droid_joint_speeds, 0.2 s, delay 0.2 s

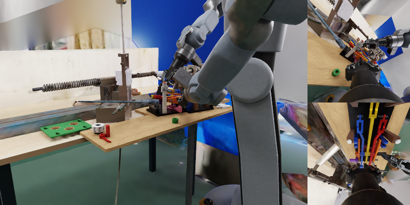R joints 13 47 -87 118 -99 19 -28, 364 18 92, 35 51 -79, -82 57 1, 19. L joints 79 -33 17 -112 -70 -8 10, 257 30 78, 53 -77 -36, -39 -60 70, 15. Camera -71 926 307, 44 -86 -25, -89 -45 0

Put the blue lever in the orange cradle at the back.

[0.04, -0.06, 0.00, 0.07, 0.01, 0.02, 0.01, 0.82, 0.00, 0.01, 0.00, -0.01, 0.00, 0.00, 0.00, 1.00]
